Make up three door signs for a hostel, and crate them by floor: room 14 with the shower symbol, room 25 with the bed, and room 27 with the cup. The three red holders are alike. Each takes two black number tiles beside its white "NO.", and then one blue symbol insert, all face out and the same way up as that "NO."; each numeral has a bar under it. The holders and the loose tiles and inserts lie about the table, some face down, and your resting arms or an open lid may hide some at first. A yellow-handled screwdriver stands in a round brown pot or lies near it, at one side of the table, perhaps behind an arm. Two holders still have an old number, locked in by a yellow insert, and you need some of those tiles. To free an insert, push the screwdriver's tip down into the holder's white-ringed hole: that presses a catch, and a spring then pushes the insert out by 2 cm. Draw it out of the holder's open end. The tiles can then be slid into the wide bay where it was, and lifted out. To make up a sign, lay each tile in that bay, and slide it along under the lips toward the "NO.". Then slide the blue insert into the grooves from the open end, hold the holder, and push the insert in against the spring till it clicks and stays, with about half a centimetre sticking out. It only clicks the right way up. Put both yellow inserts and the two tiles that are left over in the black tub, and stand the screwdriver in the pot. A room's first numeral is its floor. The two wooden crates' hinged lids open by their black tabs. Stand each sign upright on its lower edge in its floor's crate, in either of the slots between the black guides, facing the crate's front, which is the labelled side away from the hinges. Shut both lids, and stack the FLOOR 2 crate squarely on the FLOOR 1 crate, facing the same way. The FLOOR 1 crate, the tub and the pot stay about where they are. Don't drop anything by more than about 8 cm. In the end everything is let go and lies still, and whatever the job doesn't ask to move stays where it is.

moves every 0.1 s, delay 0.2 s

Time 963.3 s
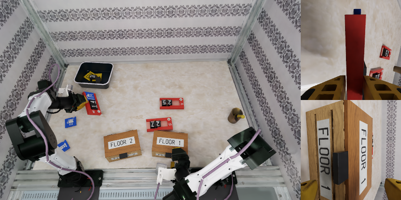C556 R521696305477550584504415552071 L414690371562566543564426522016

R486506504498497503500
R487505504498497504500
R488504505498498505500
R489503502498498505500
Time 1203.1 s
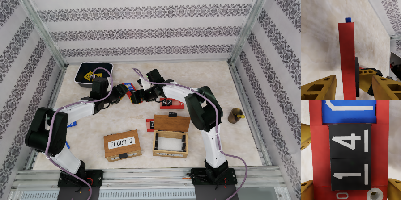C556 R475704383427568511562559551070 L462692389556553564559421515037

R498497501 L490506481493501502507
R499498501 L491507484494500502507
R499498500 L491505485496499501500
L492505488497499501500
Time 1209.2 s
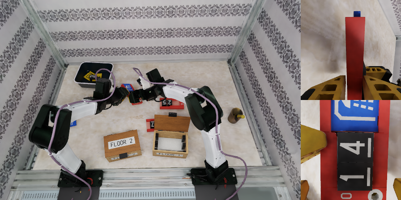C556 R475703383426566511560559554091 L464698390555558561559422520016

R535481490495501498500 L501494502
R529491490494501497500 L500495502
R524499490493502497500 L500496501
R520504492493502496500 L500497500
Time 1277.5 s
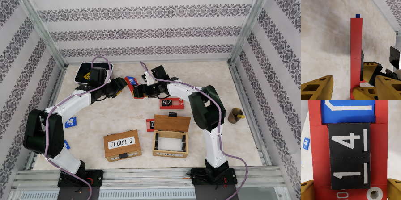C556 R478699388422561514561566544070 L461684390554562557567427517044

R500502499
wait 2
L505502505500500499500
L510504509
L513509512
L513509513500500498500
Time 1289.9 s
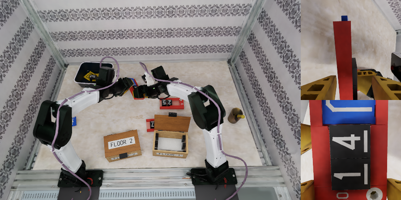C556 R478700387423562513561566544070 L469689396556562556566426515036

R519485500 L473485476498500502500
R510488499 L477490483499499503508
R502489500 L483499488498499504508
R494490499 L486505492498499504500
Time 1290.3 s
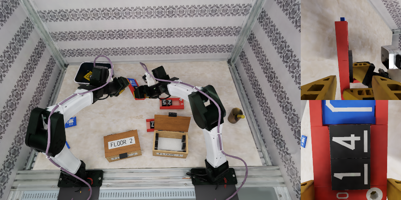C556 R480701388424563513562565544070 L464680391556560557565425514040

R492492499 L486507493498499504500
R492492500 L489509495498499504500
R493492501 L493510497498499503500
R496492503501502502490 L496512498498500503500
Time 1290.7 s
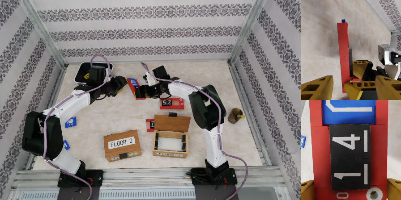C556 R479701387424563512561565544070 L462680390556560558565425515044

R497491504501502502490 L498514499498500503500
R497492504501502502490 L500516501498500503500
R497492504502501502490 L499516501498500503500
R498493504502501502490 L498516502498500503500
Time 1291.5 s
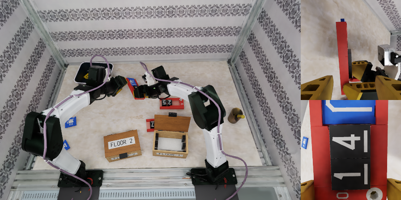C556 R478700388423562513561566543070 L462679390556559558565425514044

R500497500 L498514501498500503500
R501497500 L498509500
R500498499 L498505500
R501498499 L498503500
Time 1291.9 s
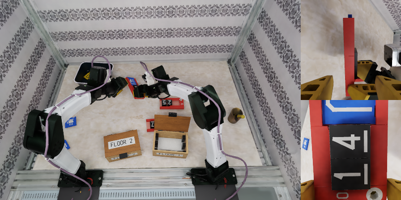C556 R478700388422562514561567543070 L462682390555561556566426516044

R501498500 L498503500
R501498499 L498502500
R501498499
R501498499
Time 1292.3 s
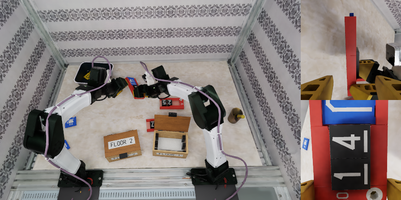C556 R478700388422562514561567544070 L462683390555562556566427515044

R501498499
R501498499
R501498499
L504503505
L509507510500499499500
L513511513
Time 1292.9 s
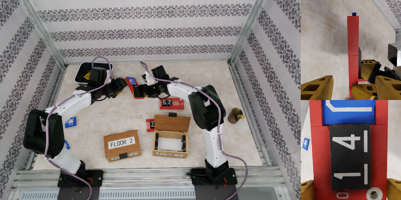C556 R478699388422561514560566544070 L462684390555562556567427516044

R501502499 L515509513499500498500
R501503499 L513502513
R501503499 L511496513501499497500
R501503499 L510488513503499497500
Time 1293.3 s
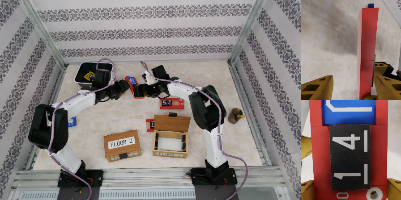C556 R478698388422561514560566544070 L465692392554566553568429518044

R501503499 L510486513503499497500
R500502499 L511487513503499497500
L511491513502499497500
L511493512502499497500
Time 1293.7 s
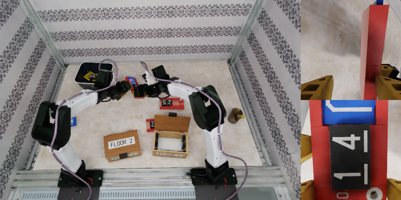C556 R478699388423562515561566544070 L466693393554566553569430518044

R498500498 L511493511502499497500
R497499496 L510492510502499497500
R496498496499497501490 L508491509501499497500
R495498495499497501490 L508491508501499497500
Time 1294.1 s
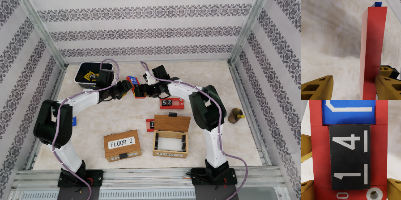C556 R480699389424563517563565543070 L467694394554565553568429517044

R495498495499497501490 L507491508
R495498495499497502490 L507491508
R495498496500497502490 L507491508501499497500
R495498496500497502490 L507492506
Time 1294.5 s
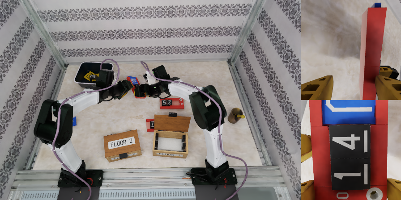C556 R480700389424563517563565543070 L467694394554565553568429517044

R495498496500497502490 L505494504
R496499498 L504495502
R503501506 L500494502
R509503512502505497490 L499494502
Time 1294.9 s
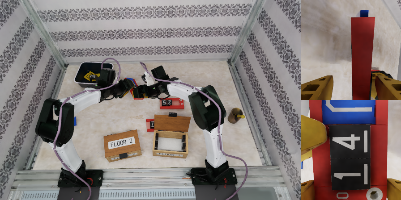C556 R477698386421561511558568545070 L469693396555564553567428517044

R509503512502505497490 L499496501
R507503511502504497490 L498497501
R507502510502504497490 L498497500
R505502508502504498490 L498497500
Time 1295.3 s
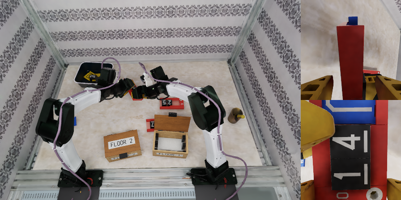C556 R476698385421560510558568545070 L469693396555564554567427517044

R503501506501503499490 L499498500
R500500503 L499498500
R499500501 L499498500
L499498500
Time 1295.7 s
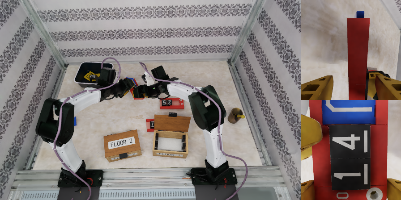C556 R478699387423562514560566545070 L469693396555564554567427517044

L500498500
L500498499
L500498499
L500498500
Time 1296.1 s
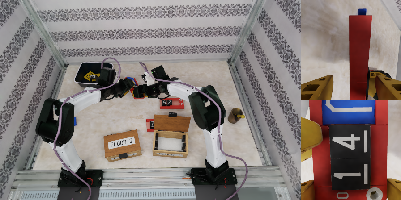C556 R478699388422562514561566545070 L469693396555564554567427517044

L500498500
L500498500
R500501498 L500498500
R500501498 L497495501501499501500
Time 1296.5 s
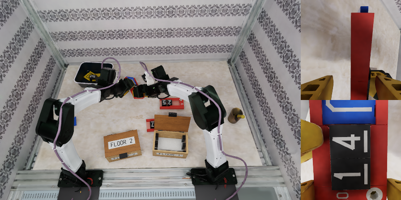C556 R478699388422561515561566544070 L469693396555564554567427517044

R500501498 L493492502
L494492501
L495493500
L495497500
L496500499
L496500499
L496500499
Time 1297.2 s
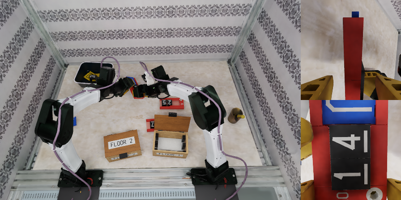C556 R478699388422561515561566544070 L469691397556563555566427516044

L496500499
L497500499
L498500499
hold
hold
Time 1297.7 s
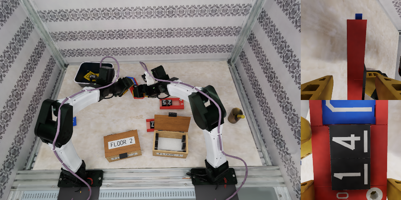C556 R478699388422561515561566544070 L468691396555563555566427518044

hold
hold
hold
L500500501500500500464
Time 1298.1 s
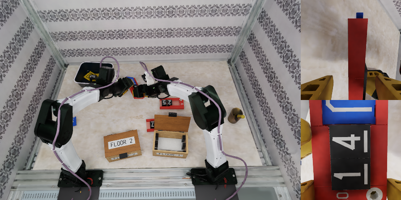C556 R478699388422561515561566544070 L468691396555564554567428517044

L500500501500500500464
L500500500500500500481
L500501500500500500493
L500501500500500500493
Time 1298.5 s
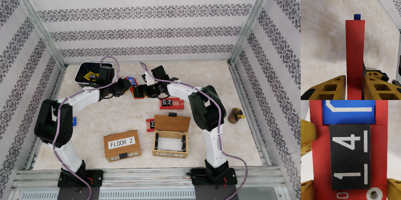C556 R478699388422561515561566544070 L468691396555564554567428517016

L500501500500500500493
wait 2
R500500500500499499522
R500500500500499499522
R500500500500499499515
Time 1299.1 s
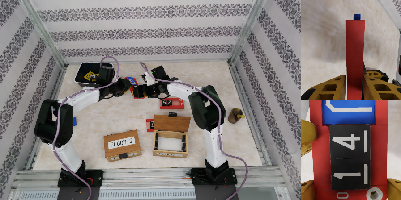C556 R478699388422561514560566544075 L468691396554564554567428517016

L501498501
L502498501
L502498501
R509497497498500499500 L502498501
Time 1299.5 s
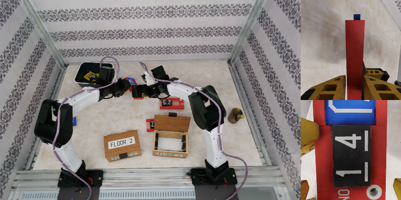C556 R478699388422561514560566545091 L467691396553565554568429518016

R517495494497499498500 L502498501
R526488492496500498500 L502498501
R530482492497500499500 L502498501
R529482490 L502498501
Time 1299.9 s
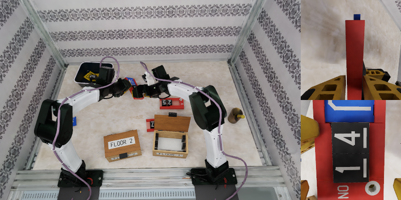C556 R480697387423562513560566545091 L467691396553565554568429518016

R522490488497499499500 L502498501
R517498489495500499500 L502498501
R514504491494501498500 L501499501
R512507493494502498500
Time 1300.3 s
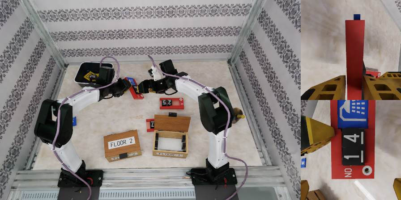C556 R487689388422560515560566546091 L467691396553565555568429518016

R507508493495501499500
R501508493496500499500
R498510493497500499500
R496511493497500499500
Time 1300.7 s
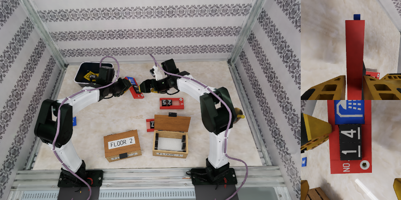C556 R489689388422561515560566545091 L468691397554564555568428517016

R495513494497500499500
R494513494497500499500
R495513495497500499500
R496513496497501499500
R497513497497501499500
R497513497497501499500
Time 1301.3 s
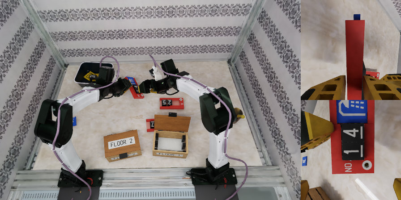C556 R488689387422561514560566545091 L468691397554564555567428517016

R498513497497501499500
R498513497497501499500
R499512498497501499500
R500509500
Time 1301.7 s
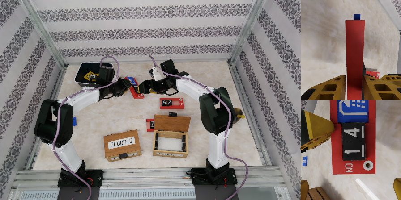C556 R487689386422561514560567545091 L468690397554564555567428517016

R500507501
R501507501
R501507501
R501507501
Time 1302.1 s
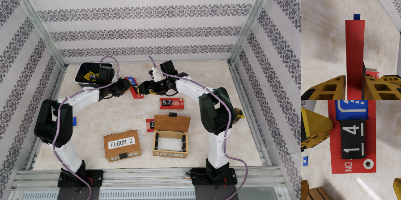C556 R487690386422561514560567543091 L468690397554564555567428517016

R501506501
R501503500
hold
hold
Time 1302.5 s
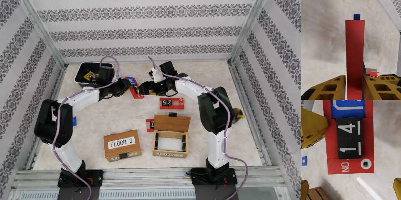C556 R487692386422561513560567543091 L468690397554564555567428517016

hold
R494502504502500500500
R487504507504500501500
R482508507504500502500
R481509506503500502500
R483507506
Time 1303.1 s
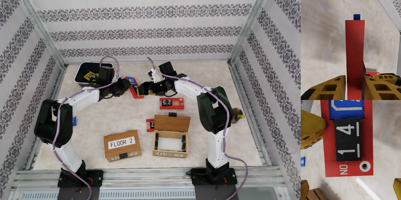C556 R485694387422562513560567544091 L468690397554564555567428517016

R487505506
R491502505
R492501505501500501500
R492501504
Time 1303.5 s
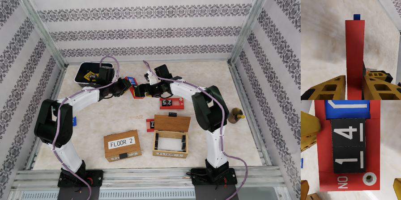C556 R481697387422561513560567544091 L468690397554564555567428517016

R491502504
R489501504
R490498505
R492495505
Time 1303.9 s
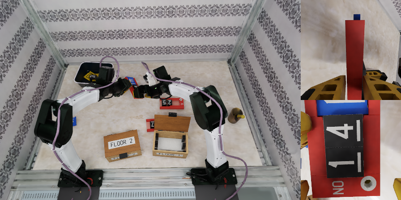C556 R479700386422562512560567543091 L468691397554564555567428517016

R495493506
R496493506
R496493506
R496493506
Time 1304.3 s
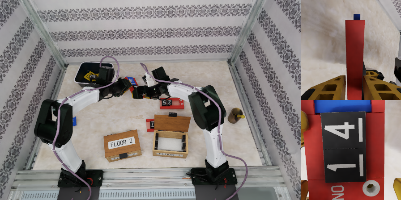C556 R478701386422562512560567544091 L468691397554564555567428517016

R496493505
R497494505
R497494503
R498496502
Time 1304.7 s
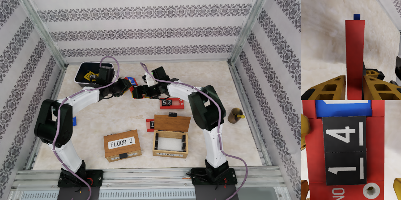C556 R478700387422561513560567544091 L468691397554564555567428517016

hold
hold
hold
hold
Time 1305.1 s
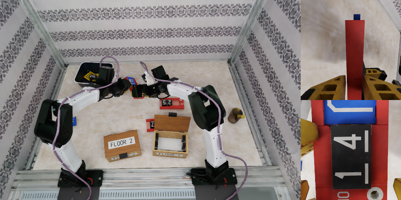C556 R477699388421560514559567545091 L468691397554564555567428517016

R500501500499500499469
R500501500499500499469
R501501499499500499484
R501500498499499500491
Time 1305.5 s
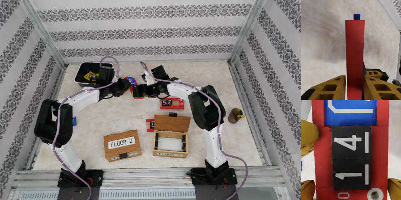C556 R477699388422560514559567545073 L468691397554564555567428517016

R501500498499499500490
R501500498499499499490
R501500498
R501500498
R501501498 L501500500500500500522
R501501498 L500500500500500500522
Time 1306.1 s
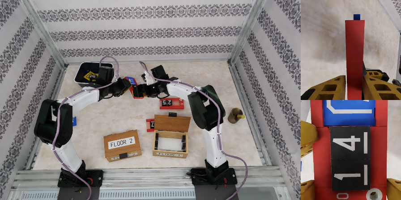C556 R477699388422561514560566545070 L467691397554564555567428517016

L500500500500500500515
R499496501 L499502499
R498494503503500502490 L500502498
R498494503503500502490 L499502498
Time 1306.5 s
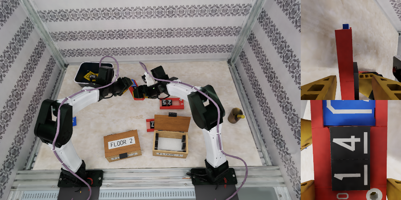C556 R478700387423563512561567543070 L468690397555563556567427517036

R498494503503500502490 L495500491497500501500
R498494503503500502490 L490498485496501502500
R506489503503500502490 L484489478496501502500
R512486502503500502490 L480480474497500501500
R517484501 L478475476
R515484499 L485482482
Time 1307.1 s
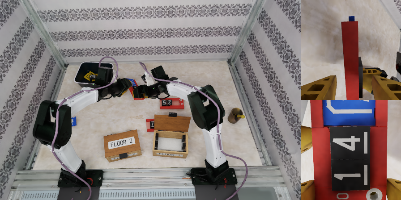C556 R478700387423563512561566544070 L465688394554564554568428518036

R507488497 L489491486499500500508
R498490494 L491498488499499500508
R493492493500499501490 L491497489
R492493493 L492492492501498499500
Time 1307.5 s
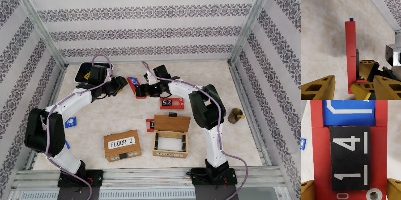C556 R481700390423563514562565544070 L462683391554563556567428517044

R492493494 L496492496
R495493496 L499497497
R498493499 L502500500500499500500
R499493500 L504501502
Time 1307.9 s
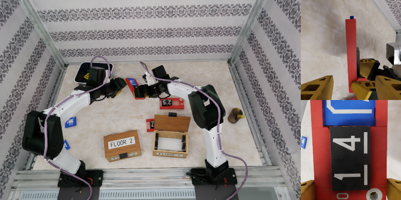C556 R479700388423563513561565545070 L461683389554563556567427517044

R499493500 L505503503500500500500
R499493500 L504503503
R499493500 L503503503
R499493500 L503504502
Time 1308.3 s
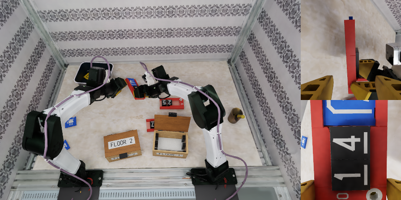C556 R479700388423563513561566544070 L461683390554562557567427516044

R499493500 L503503502
R499493500 L503503502
R499493500 L503503502
R500494500 L503503502
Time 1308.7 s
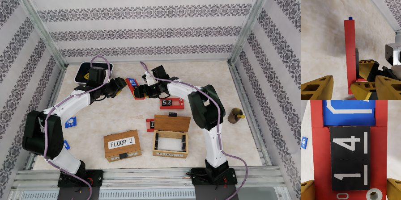C556 R479700388423563513561566543070 L461683390554562557567427516044

R500494500 L502500502
R500494500 L500498502
R500495500 L499497502
R501498500 L499497502
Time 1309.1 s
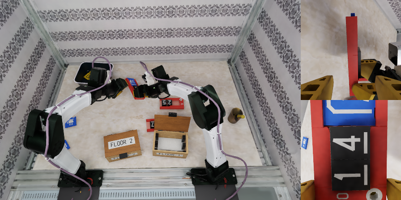C556 R478699388423562513561566544070 L462684390554563556567428516044

L499497502
R501503500 L499497502
R501503500 L500497502
R501503500 L500497501
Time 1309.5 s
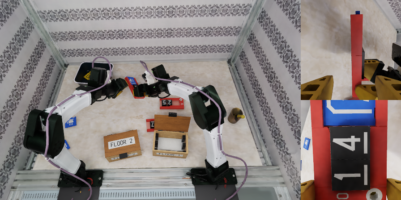C556 R478698388422561514560566545070 L462684390554563556567427517044

R501503500 L500497501
R501503500 L500498501
R501503500 L500498501
R501503500
R501503500
R501503500
R500503500 L504502505500499499500
R500503500 L509505510
R501502500 L512509512
R500502500 L513513511
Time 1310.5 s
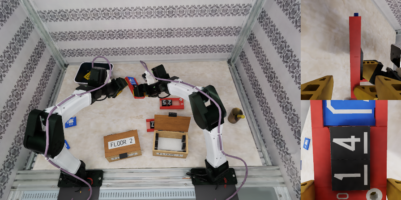C556 R478698388422562514560566545070 L463684391554562557566427517044

R500502500 L510513508498499500500
R500502500 L508510508
R500502499 L505505506
R500502499 L504505505
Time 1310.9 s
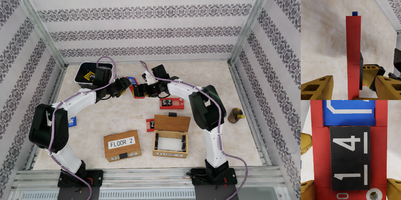C556 R478698388422562514560566545070 L467687394554563556566427518044

R500502499 L504508504
R500502499 L505510504499501500500
R500502500 L505512504
R500502500 L504509503
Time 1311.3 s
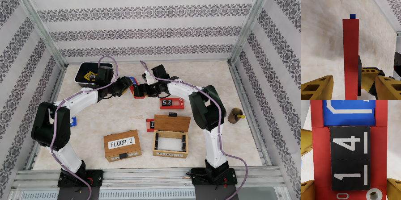C556 R478698388422562514560566545070 L468688395554563556566427518044

R500502500 L503505502
R500502500 L503503501
R500502499 L502502500
R500502500 L502503500
